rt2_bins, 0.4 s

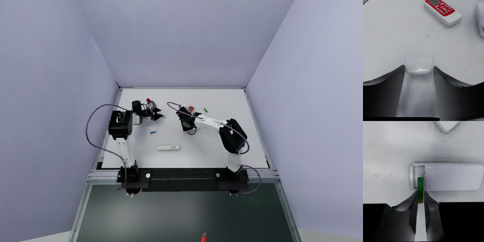R 319 -27 49, 46 12 -88, 28 -96 2, 9. L 452 166 56, 41 -89 -21, -91 -41 -3, 48. Camera -171 21 957, 52 -1 -85, -1 -100 1

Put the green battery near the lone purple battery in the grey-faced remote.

0 128 128 128 127 128 128 255 128 128 128 128 128 128 140
